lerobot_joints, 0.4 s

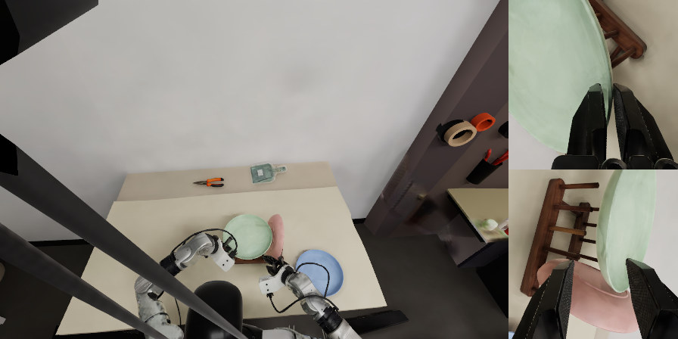R joints 5 -75 -13 -46 -6 8 38, 263 -133 178, 69 49 -53, 48 24 85, 37. L joints -78 47 -52 -4 11 4 -71, 322 7 155, 33 -44 -84, -50 67 -55, 4. Camera -111 -56 1020, 70 -4 -71, -3 -100 2
{"right_j1.pos": 5.3, "right_j2.pos": -74.8, "right_j3.pos": -13.5, "right_j4.pos": -46.1, "right_j5.pos": -5.9, "right_j6.pos": 7.8, "right_j7.pos": 38.4, "right_grip.pos": 44, "left_j1.pos": -78.1, "left_j2.pos": 47.2, "left_j3.pos": -52.4, "left_j4.pos": -4.3, "left_j5.pos": 10.9, "left_j6.pos": 4.2, "left_j7.pos": -71.3, "left_grip.pos": 5}

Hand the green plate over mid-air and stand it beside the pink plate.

{"right_j1.pos": 4.8, "right_j2.pos": -75.2, "right_j3.pos": -13.7, "right_j4.pos": -46.0, "right_j5.pos": -6.1, "right_j6.pos": 8.4, "right_j7.pos": 38.5, "right_grip.pos": 45, "left_j1.pos": -79.4, "left_j2.pos": 46.4, "left_j3.pos": -52.0, "left_j4.pos": -4.5, "left_j5.pos": 11.5, "left_j6.pos": 3.9, "left_j7.pos": -71.3, "left_grip.pos": 0}
